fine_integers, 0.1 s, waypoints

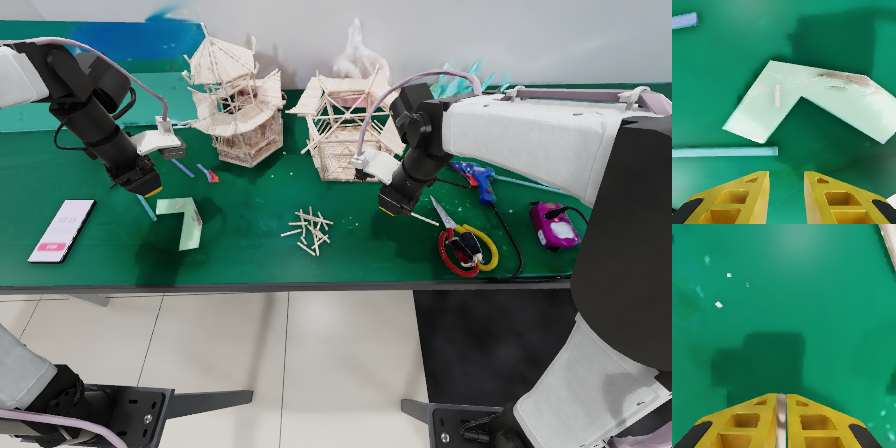R 382 -157 61, 14 21 -97, 89 -45 3, 3. L 387 325 99, 0 1 -100, -72 -69 -1, 17. Camera 60 -78 528, 50 5 -86, 5 -100 -3
38246,-15676,6150,-25637,-15780,-3530,312,38747,32473,9935,-28800,12364,-3,1721

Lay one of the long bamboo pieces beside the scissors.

38390,-18672,6150,-26149,-15015,-3491,0,38758,32471,9888,-28775,12326,-116,1774
